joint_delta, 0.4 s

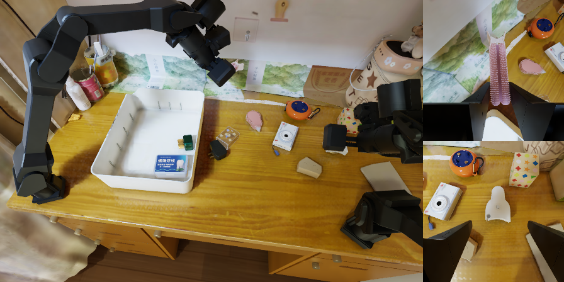R joints -41 40 27 -45 6 9, 198 -382 95, 55 -1 -84, -1 -100 0, 82. L joints 19 126 116 -47 1 2, 374 -12 151, 36 -41 -84, -77 -64 -1, 22. Camera -186 -62 566, 59 8 -81, 13 -99 0

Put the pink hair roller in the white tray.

R500500500500500500501 L495273208492540629478
